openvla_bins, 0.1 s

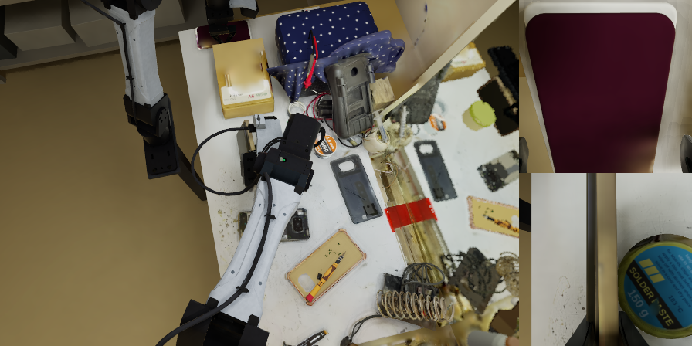R -14 -24 693, -36 -14 92, 93 -11 34, 15. L -103 -400 859, 1 31 95, 18 94 -31, 97. Camera 743, 0 -28 -96

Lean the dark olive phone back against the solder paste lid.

128 128 130 128 128 128 0 128 129 130 128 128 128 255
